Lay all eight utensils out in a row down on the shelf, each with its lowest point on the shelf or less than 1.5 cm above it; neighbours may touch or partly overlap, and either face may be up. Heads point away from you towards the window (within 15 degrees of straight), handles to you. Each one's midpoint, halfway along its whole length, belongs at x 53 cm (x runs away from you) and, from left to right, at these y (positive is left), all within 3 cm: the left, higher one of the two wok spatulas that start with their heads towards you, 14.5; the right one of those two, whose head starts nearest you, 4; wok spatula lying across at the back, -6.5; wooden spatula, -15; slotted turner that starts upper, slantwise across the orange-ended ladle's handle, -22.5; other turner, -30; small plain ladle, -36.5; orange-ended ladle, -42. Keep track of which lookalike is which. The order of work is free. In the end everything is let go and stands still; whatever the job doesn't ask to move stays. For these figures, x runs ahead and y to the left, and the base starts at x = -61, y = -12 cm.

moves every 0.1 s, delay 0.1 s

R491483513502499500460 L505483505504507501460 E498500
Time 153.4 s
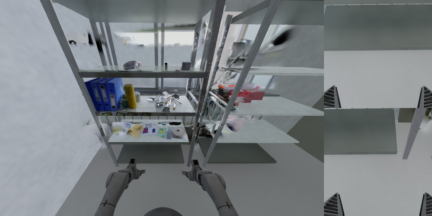C530 R561712351499587549600500501119e551606234 L449711354501586551600500499119e435606234 E500527

R482466526504498500460 L510466509508514502460
R477457535506498501460 L509458509510517503460
R478456535506498501468 L507458509510517504483
R478456535506498500476 L508459509510517504491
R478456535506497500495 L509458509510517504500
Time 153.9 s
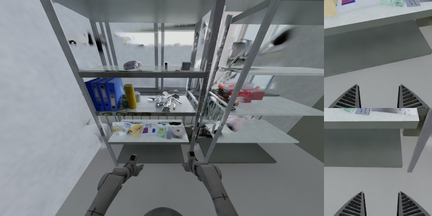C530 R550691367496582557600501505042e548606239 L455690360514577563595507470057e422601230 E500527

R478456535506497501500 L510458509510517504500
R478456535505498500500 L511458509510517503500
R477455535505498500500 L511458509510517503500
R477454536506498501500 L509458510511517503500
R479455536506498501500 L509457510511517504500
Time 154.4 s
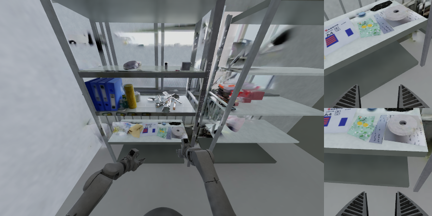C530 R539672381493577563600502509043e544605248 L461671364529567569584517448057e409595229 E500527

R478455536506498500500 L510458510510517504500
R478454536506498500500 L511457510510517503500
R478454535506497501500 L511457511510517503500
R478455535506497501500 L513456511511518503500
R477455535506498500500 L513455511511518503500
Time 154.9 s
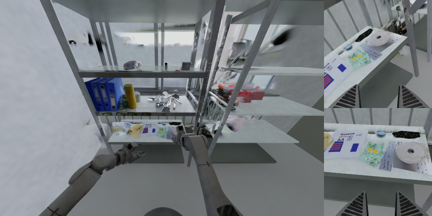C530 R529651398489570570599502513043e540602260 L466650369546557568564532430057e398586232 E500527

R476455535506498500500 L512456511510517503500
R477454535506498501500 L512456511510517503500
R478454535506498501500 L512456511511517503500
R477454535505497500500e497486532 L511455512511517503500
R477455535505497500500e498484533 L511455512511517502500
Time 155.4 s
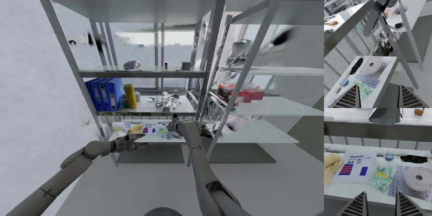C530 R516630414485564576598502517043e536596274 L473630373563549561540547421057e391579241 E500527

R479454535506498500500 L511454513511517502500
R477453535506498500500 L511454513511517503500
R474451535507497501500 L512453512511517503500
R476451536507497501500 L511452513511517503500
R475452535506497501500 L511452513511517502500
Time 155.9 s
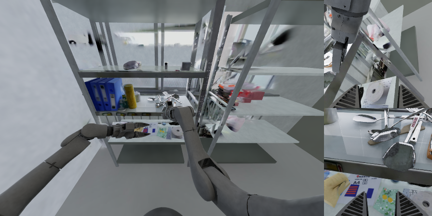C530 R507610430483556581598500521043e534588287 L479609377577543547513562422057e388573254 E500527

R483468522504498501500 L507464511508511501500
R492484509e507496510 L503478508506505501500
R497497501e510502505 L503489503503503501500
R504498502 L503492501502503500500
R502498502 L502492502502503500500
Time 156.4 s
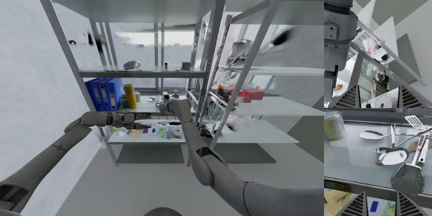C530 R502603435481554582597501523043e534583293 L481599381582540542503568427057e388570264 E500527

R500498501 L502493501501503500500e497490508
R500498501 L503493501501503500500e496489507
L500493502
Re509502504 L501493502502502500500
Re511502504 L502495500
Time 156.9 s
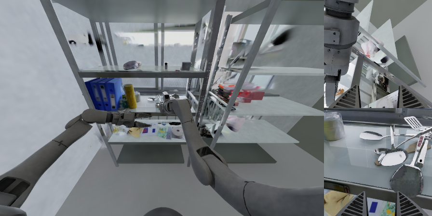C530 R501602435480553582597501523043e535583293 L481596381583540539500570428057e387567267 E500527

R505500502 L502495500
L502496500501502500500e497492504
L502496500e497491505
L500495502
L501495501
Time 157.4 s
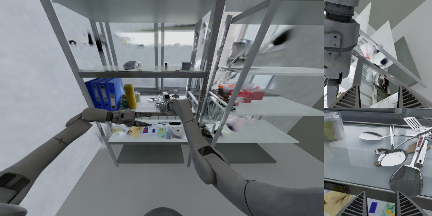C530 R502602436481553582597501523043e537584294 L482595382584540538499571429057e386565269 E500527

Re510502504 L502496500501501500500
Re511502504 L502496500
R505500502 L502496500501502500500
L501497500e498493505
L502496500e498492505
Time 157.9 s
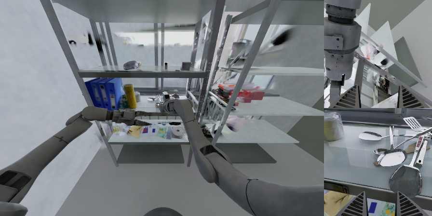C530 R502602436481553582597500523043e539584295 L482594382584540537497571430057e386564270 E500527

L500495501501501500500
L501496500
Re508501503 L501497500
Re508501503 L502499499
R504500502 L501499499
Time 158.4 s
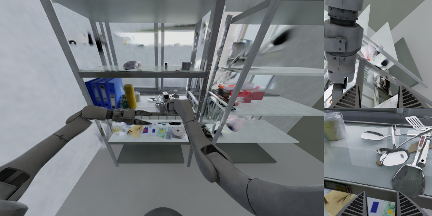C530 R502602436481553582597500523043e540584295 L482593382584539537497572430057e386563271 E500527

hold
hold
hold
hold
hold
hold
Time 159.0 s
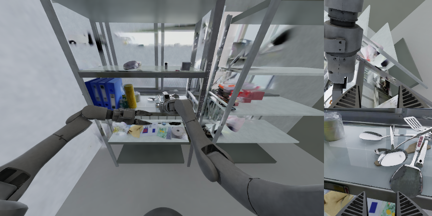C530 R502602436481553582597501523043e541584296 L482593382584539536497572430057e386563271 E500527

hold
B505502499
B509504498
B514506498
B518507497
B520509497
B520509496
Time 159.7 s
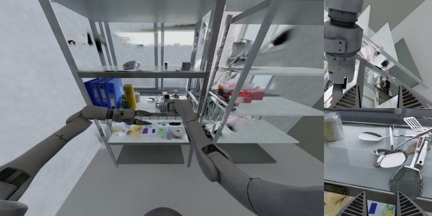C530 R502602438481553582597501522043e541584297 L482593384585539536497572430057e385563273 E500527

B520510496
B520510496
B521510497
B521510497
B521510497
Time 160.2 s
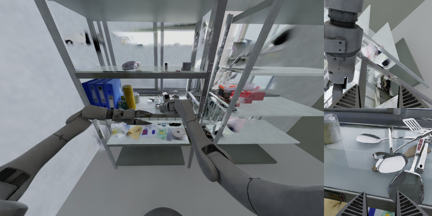C530 R501607431481553582597501523043e540589291 L481597377584539536497572430057e385567266 E500527

B521510496
B521510496
B521510496
B520510496
B520510497
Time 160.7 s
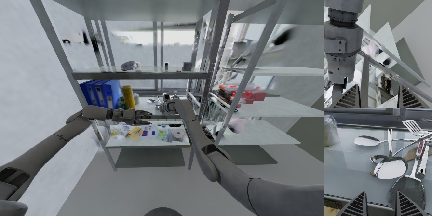C530 R504609436480553582597501523043e543591296 L484599382584539537497572430057e388569271 E500527

B520510497
B521510497
B521510496
B521510496
B521510496
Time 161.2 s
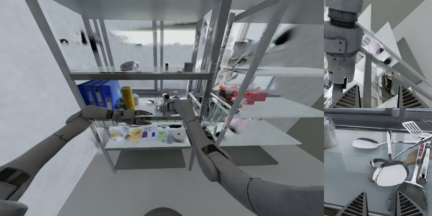C530 R502609434480553582597501524043e543591295 L483599380584539537498572430057e388569268 E500527

B521510497
B520510497
B520510497
B520510496
B521510496
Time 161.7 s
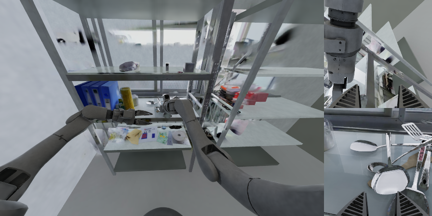C530 R501609436481553583598501522043e539591296 L481599382585539536496572430057e384569272 E500527

B521511496
B521511496
B521511496
B521510497
B521510497
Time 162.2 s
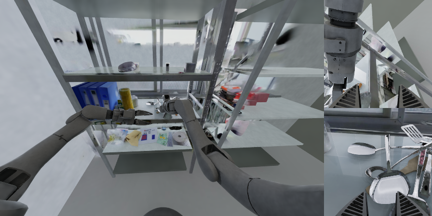C530 R503608436480553582597501524043e543590297 L484599382584539537497572430057e388569270 E500527

B520510497
B520510496
B520510496
B520510496
B521510496
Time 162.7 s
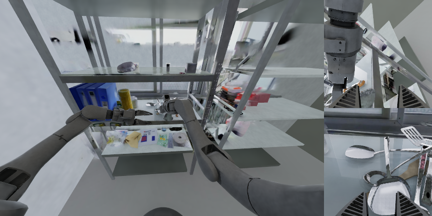C530 R500610435482553583598501521043e537592295 L480600382585539535496572430057e381570272 E500527

B521510497
B521510497
B521510497
B521510497
B520510496
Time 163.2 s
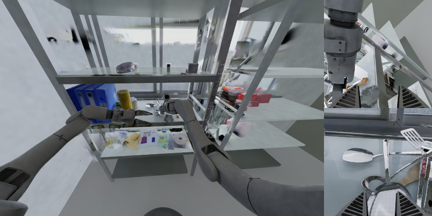C530 R500606436481553582597501522043e539588296 L480596382585539536497572430057e383567271 E500527

B520510496
B520510496
B520510496
B521510497
B521511497
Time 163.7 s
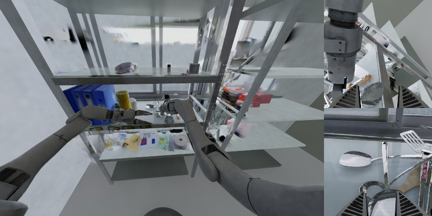C529 R499607436481553582597501522043e537590296 L479598383585539536496572430057e382568272 E500527

B521511497
B521511497
B521510496
B520510496
B520510496
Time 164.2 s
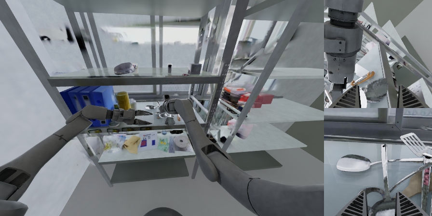C530 R500605438480553582597501524043e541587299 L481595384584539537498572430057e386565272 E500527

B520510496
B520510497
B521510497
B521510497
B521510496
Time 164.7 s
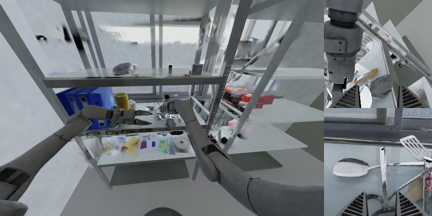C530 R501607436480553582597501523043e541589296 L482597382584539537497572430057e386568270 E500527

B521510496
B521510496
B520510496
B520510497
B520511497
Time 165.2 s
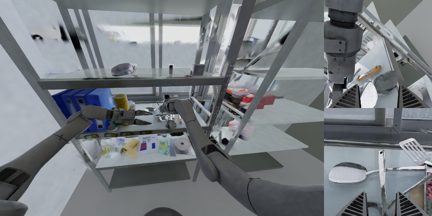C530 R505612435480553582597501523043e545594295 L485602381584539537497572430057e390572269 E500527

B520511497
B521511496
B521510496
B521510496
B521510497
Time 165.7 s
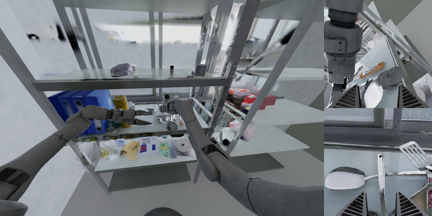C530 R501608436480553582597501523043e541590296 L482598382584539537497572430057e386568271 E500527

B520510497
B516508497
B511506498
B507505499
B504503500
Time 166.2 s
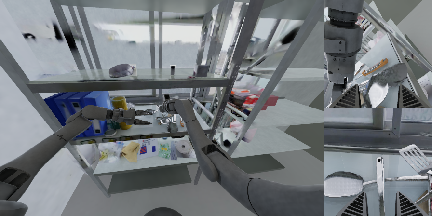C530 R507605433481553582597501523043e546587292 L487596379585539536497572430057e391566267 E500527

hold
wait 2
R499505502500500499500
R499511504499500498500
R500514505499501498500
R500513506499501498500
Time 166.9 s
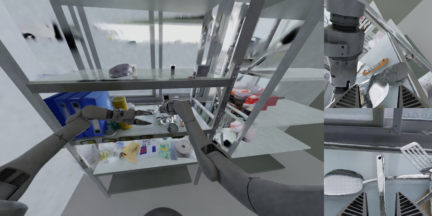C530 R507609433482555582597499522043e546587293 L487596378585539536497572430057e391566267 E500527

R499513506499500498500
R499510505499500498500e505496506
R499510505499500498500
R502511507499501497500
R501513507
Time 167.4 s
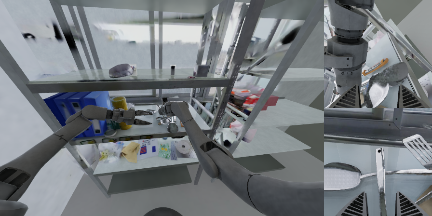C530 R506616435484557580597496522043e547586294 L487596378585539536497572430057e391566267 E500527

R499512506499500498500
R498513506499500498500
R499510506499500498500
R498510505
R499510505
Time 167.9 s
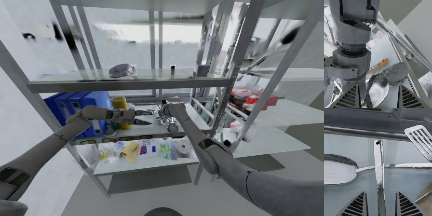C530 R506622438486559580597493522043e546584296 L487596378585539536497572430057e391566267 E500527

R499509503
R500504502500500500460
R500501501500500500460
R500500501500500500475
R500500500500500500476
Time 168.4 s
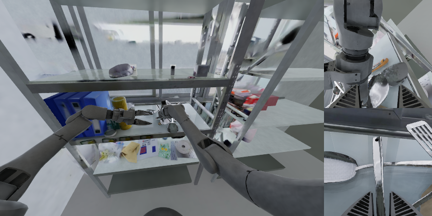C530 R505624439486559580597494522025e546583296 L487596378585539536497572430057e391566267 E500527

R500500500500500500476
R500500500500500500476
R503477497
R505453494
R503462496
R498485499
R499499499
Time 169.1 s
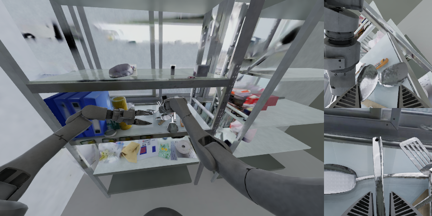C530 R507613437486559580597493522025e546582298 L487596378585539536497572430057e391566267 E500527

hold
hold
R502497502501500500490e502501500
R507492508504499501490e508503501
R513484516508498501490e518507501
R520476521511496501490e529510500
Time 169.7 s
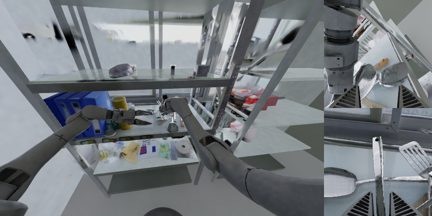C530 R509607441483553583597493524024e552584298 L487596378585539536497572430057e391566267 E500527

R523469522514493500490e538512499
R524462519517490498490e545513496
R519459510519487496490e552513493
R512460498519483494490e557510490
R504466484518479490490e560506487
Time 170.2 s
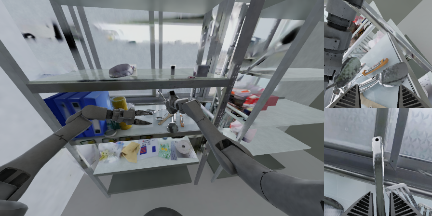C530 R514589446466530589590482540024e571587295 L487596378585539536497572430057e391566267 E500527

R496476468516475487490e561502484
R489490452513473484490e561497481
R486506439511472481490e559493478
R486522428508471480490e555489476
R491534422504472480490e550487476
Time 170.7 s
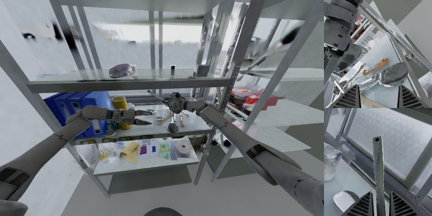C530 R507585421433526570553451569024e598586287 L487596378585539536497572430057e391566267 E500527

R498542421502474480490e543485476
R503544425501477481490e537484478
R507541435499481484490e529485482
R509532450498486488490e521488486
R508521470499491492490e512493491
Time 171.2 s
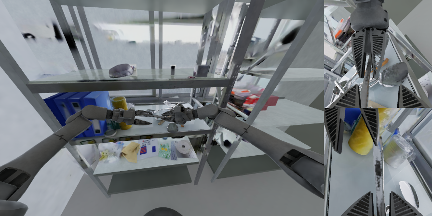C530 R507603387422546542509442581024e614580278 L487596378585539536497572430057e391566267 E500527

R504511486500496496490e505497496
R501505495
R499503498
R500503499
R500503499
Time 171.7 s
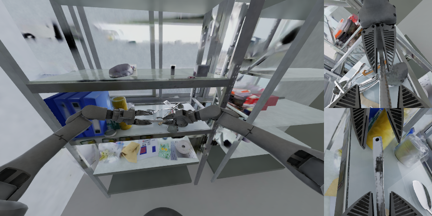C530 R508605384422549540504441581024e617579277 L487596378585539536497572430057e392567268 E500527

hold
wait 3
L509511507e507508508
L528532517e519521521
L536534519501501500500e524523525
L523514511e515513516
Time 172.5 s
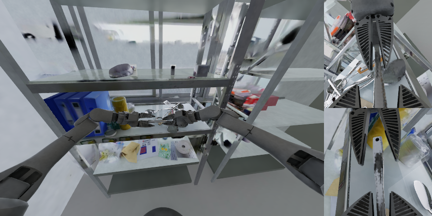C530 R508605384422549540504441581024e617579277 L496607383585540536496571430057e395570271 E500527

L507498505
L501498502
hold
hold
L499501501500500500460
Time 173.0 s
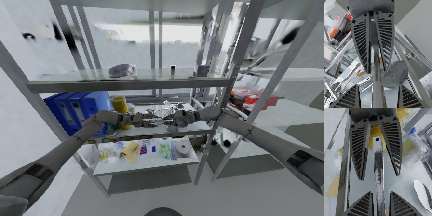C530 R508605384422549540504441581024e617579277 L497606384585539536496572431048e397573274 E500527

L500500501500500500460
L500500500500500500461
L500500500500500500477
L500500500500500500477
L500500500500500500477
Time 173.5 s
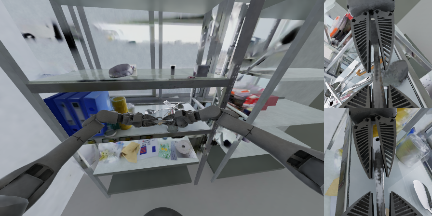C530 R508605384422549540504441581025e617579277 L497606384585539536496572431024e397573274 E500527

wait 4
R500500500500500500518
R500500500500500500518
R500500500500500500517
R500500500500500500505
hold
hold
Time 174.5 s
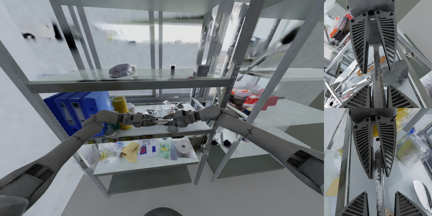C530 R508605384422549540504441581041e618578276 L497606384585539536496572431024e397573274 E500527

hold
R504489491
R509479481
R513475478
R514478477
R510488486
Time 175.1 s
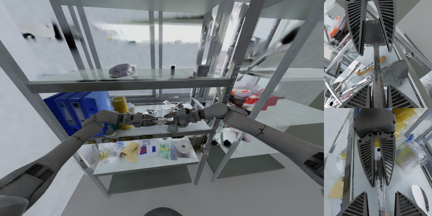C530 R511595375422548539504441581041e622574273 L497606384585539536496572431024e397573274 E500527

R506499496
R502501500
hold
hold
R501499502
